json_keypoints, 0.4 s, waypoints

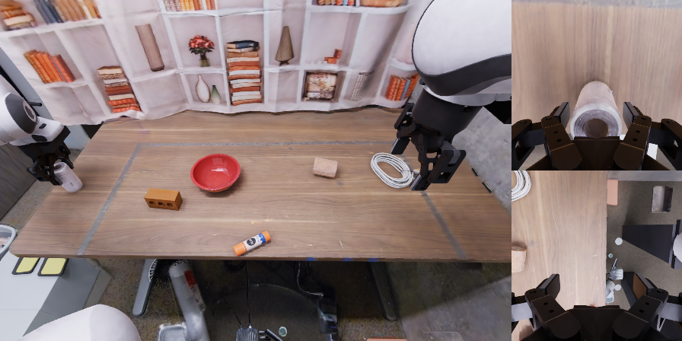R 336 -258 314, 0 0 -100, -100 2 0, 85. L 550 648 71, 0 -1 -100, -100 -1 0, 63. Camera 26 19 638, 68 1 -73, 0 -100 -1
{"right": {"points": [336.2, -257.2, 433.5, 388.1, -258.7, 313.3, 283.2, -256.9, 313.8]}, "left": {"points": [550.1, 648.8, 191.2, 509.2, 647.7, 71.1, 591.7, 648.5, 71.3]}}

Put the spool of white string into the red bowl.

{"left": {"points": [550.6, 648.4, 191.7, 538.5, 647.6, 71.7, 563.5, 647.9, 71.7]}}
